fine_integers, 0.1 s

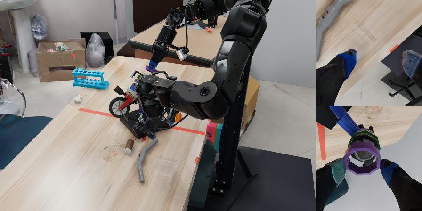R 312 -11 231, 25 60 -76, -33 79 52, 44. L 203 195 123, -13 -30 -95, -62 -72 31, 58. Camera -55 1004 776, 27 -79 -55, -95 -32 0
31154,-1142,23068,-3408,26329,8559,4355,20264,19538,12297,26467,-9534,-305,5845

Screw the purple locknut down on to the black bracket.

31323,-1029,22935,-3562,26307,8495,0,20254,19541,12311,26468,-9533,-308,5916
